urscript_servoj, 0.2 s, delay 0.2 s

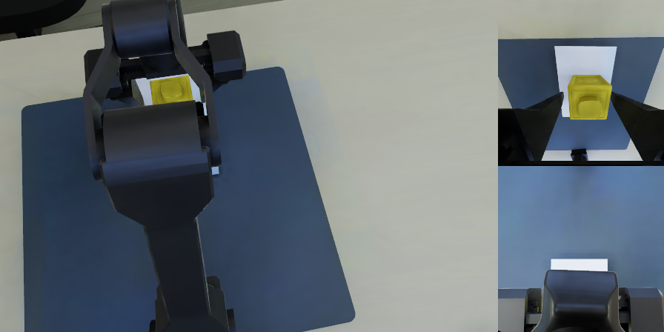R joints -11 104 80 -66 0 -2, 321 -65 87, -1 0 -100, -16 -99 0, 74. Camera -124 -5 702, 45 -17 -87, -34 -94 1
servoj([-0.1985, 1.8125, 1.3902, -1.1588, 0.0026, -0.0391])
rq_move(36)

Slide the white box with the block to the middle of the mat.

servoj([-0.1909, 2.0892, 1.7640, -1.2560, 0.0025, -0.0318])
rq_move(39)
